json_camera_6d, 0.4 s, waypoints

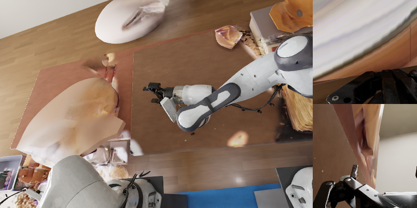R -45 -47 919, -82 -3 56, -43 -61 -66, 88. L -459 331 951, 34 -86 37, 90 18 -40, 0. Camera 856, -30 -44 -85
{"right": {"position": [-0.045, -0.047, 0.919], "rotation": [-0.368, 0.789, -0.491, -0.430, -0.613, -0.663], "gripper": 0.088}, "left": {"position": [-0.459, 0.331, 0.951], "rotation": [-0.282, -0.471, -0.836, 0.896, 0.181, -0.405], "gripper": 0.000}}

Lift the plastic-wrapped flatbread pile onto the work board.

{"right": {"position": [-0.045, -0.047, 0.919], "rotation": [-0.368, 0.789, -0.491, -0.430, -0.613, -0.663], "gripper": 0.088}, "left": {"position": [-0.463, 0.291, 0.911], "rotation": [-0.293, -0.432, -0.853, 0.901, 0.175, -0.398], "gripper": 0.000}}
